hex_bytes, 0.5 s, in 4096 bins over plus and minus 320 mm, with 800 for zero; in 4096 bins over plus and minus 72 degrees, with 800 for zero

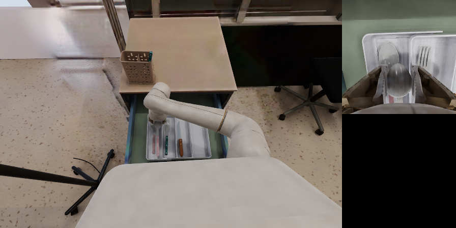R -74 819 378, -4 100 5, 100 5 -1, 36. Camera 1454, 0 89 46, 100 0 0

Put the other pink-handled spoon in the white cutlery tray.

7FE8008458037FE801FFF
